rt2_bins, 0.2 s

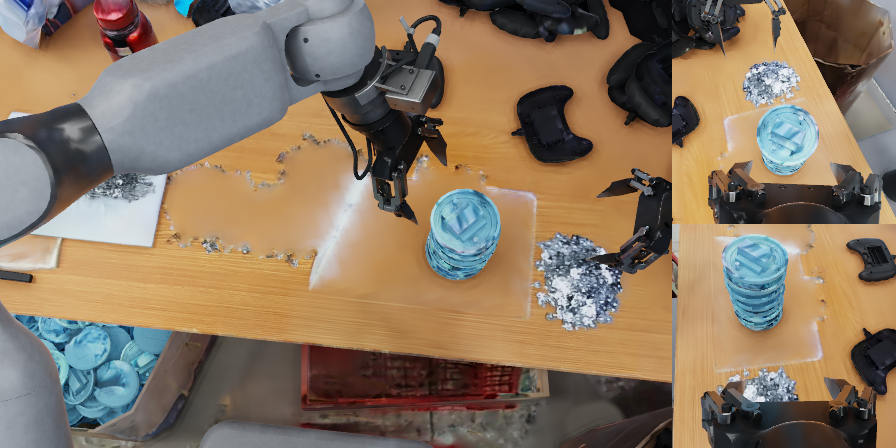R 471 -338 126, 9 46 -88, 99 -14 3, 87. L 476 -114 182, -19 -45 -87, -94 34 3, 87. Camera 113 -35 1142, 31 3 -95, 11 -99 0

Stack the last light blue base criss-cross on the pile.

0 128 128 128 128 128 128 0 132 140 155 128 128 128 0
